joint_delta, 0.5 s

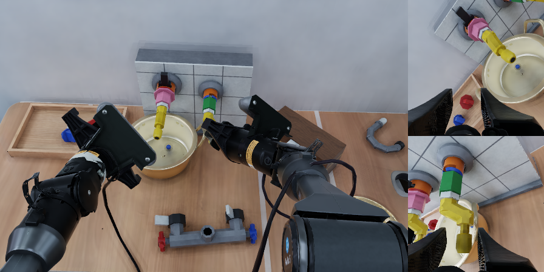R joints -5 81 -32 -81 -33 113, 340 -39 138, 68 53 -51, 3 -71 -70, 35. L joints -2 52 -24 -16 6 64, 290 150 189, 88 -1 -47, -36 -65 -67, 33. Camera -133 -41 702, 64 4 -77, 6 -100 0

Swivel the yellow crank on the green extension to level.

R405513638711297313501 L500500500500500500501
